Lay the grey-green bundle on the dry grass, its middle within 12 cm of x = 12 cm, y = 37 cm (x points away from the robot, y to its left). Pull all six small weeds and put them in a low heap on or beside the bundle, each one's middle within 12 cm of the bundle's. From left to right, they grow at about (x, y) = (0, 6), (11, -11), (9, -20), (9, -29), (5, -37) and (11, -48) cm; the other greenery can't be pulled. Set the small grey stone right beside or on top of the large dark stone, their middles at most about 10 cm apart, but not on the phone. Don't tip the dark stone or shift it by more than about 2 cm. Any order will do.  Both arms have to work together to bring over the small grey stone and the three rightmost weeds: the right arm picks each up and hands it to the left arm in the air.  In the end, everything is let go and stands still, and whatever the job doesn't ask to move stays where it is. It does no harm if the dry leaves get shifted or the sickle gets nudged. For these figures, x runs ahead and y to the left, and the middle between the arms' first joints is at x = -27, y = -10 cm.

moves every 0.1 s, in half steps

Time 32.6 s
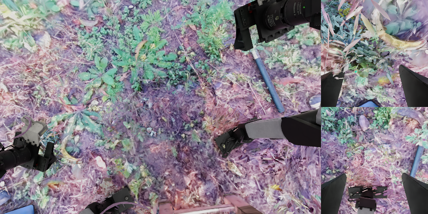C580 R561617323479590540590501544087 L390671238511597523595496468085

L562456554508480506500
L567464552509476505500
L568472550509474505500
L571480545505474503500
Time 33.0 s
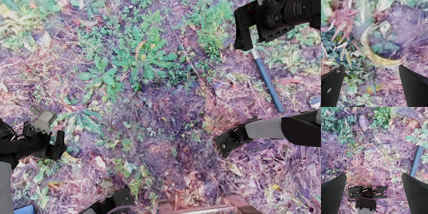C580 R561617323479590540590501544087 L400667246509596527596498473085

L571482545505472503500
L571484545507472504500
L569482544507470504500
L568482543507470504500
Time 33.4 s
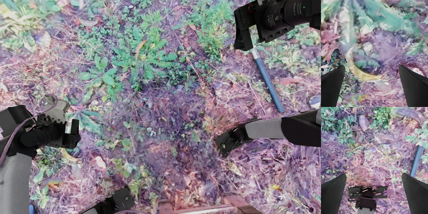C580 R561617323479590540590501544087 L412667255507595530598499481085

L567482545509470505500
L567482545509468505500
L567482545510468503500
L564482546510468503500
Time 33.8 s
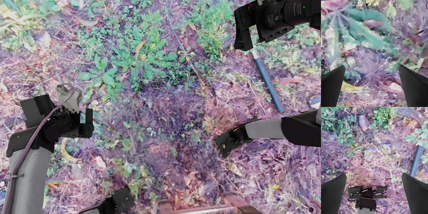C580 R561617323479590540590501544087 L425667264503594534600500491085

L563482547510468503500
L563482552512468504500
L561482560512468504500
L559480563513468505500
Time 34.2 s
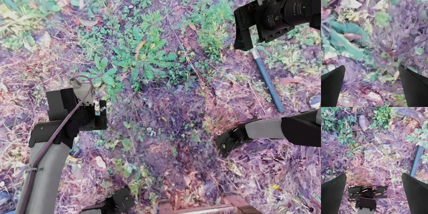C580 R561617323479590540590501544087 L437667270501593536600499500085

L559478568513468505500
L561478569513468505500
L561478569515468506500
L559478568515470506500
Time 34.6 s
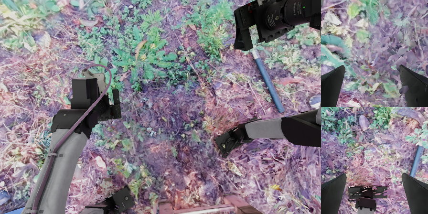C580 R561617323479590540590501544087 L449667279496592539599500510085

L561476569515470506500
L561476569515472506500
L563480565513472505500
L562486563513474505500
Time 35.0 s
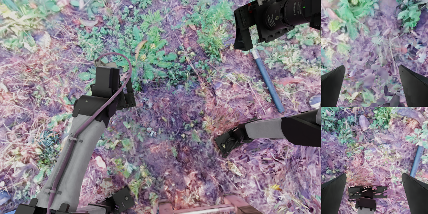C580 R561617323479590540590501544087 L460666289492591541598500519085

L561494564513474505500
L559500563513476505500
L551514561512480504500
L543526559512484504500
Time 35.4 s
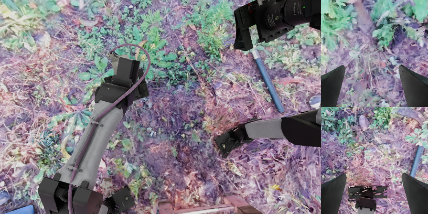C580 R561617323479590540590501544087 L470670297488590543597500526085

L525538550509488505500
L514538542509490505500
L505530532509492505500
L504510527512494504500
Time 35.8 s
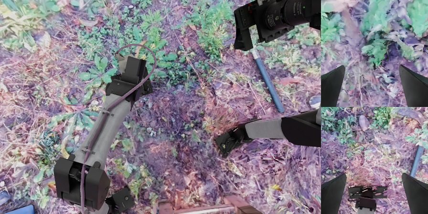C580 R561617323479590540590501544087 L472679302488589543596500528085

L500510521509494505500
L497516514506494506500
L495524509503494506500
L494526506501494507500
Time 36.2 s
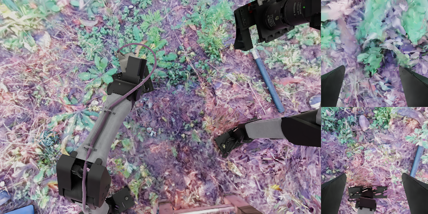C580 R561617323479590540590501544087 L473680304488588545596499528085

L494526503501494507500
L495524504502496505500
L494522503503496506500
L495522502501496507500
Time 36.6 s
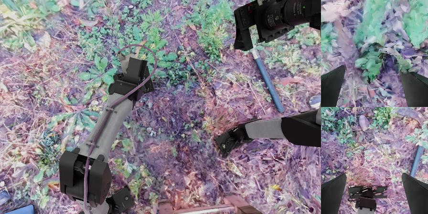C580 R561617323479590540590501544087 L473683305488588546596498528085

L496518500501496507500
L496514500501496507500
L495508502502496505500
L495506502502496505500
L495506502502496505500
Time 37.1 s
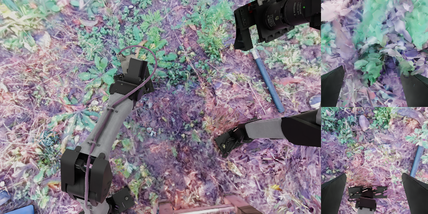C580 R561617323479590540590501544087 L473685305488588545596499528085

L496506503502496505500
L496506500502496505500
L496504500502496505500
hold
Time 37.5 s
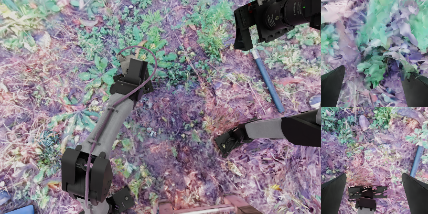C580 R561617323479590540590501544087 L472685305485588546596501529085

hold
hold
hold
hold
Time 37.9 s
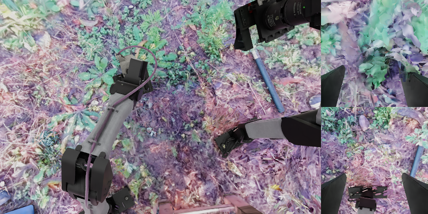C580 R561617323479590540590501544087 L471685305484587546595502530085

hold
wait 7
L503500499498500499460
L503500499498500499460
L503500499500500500460
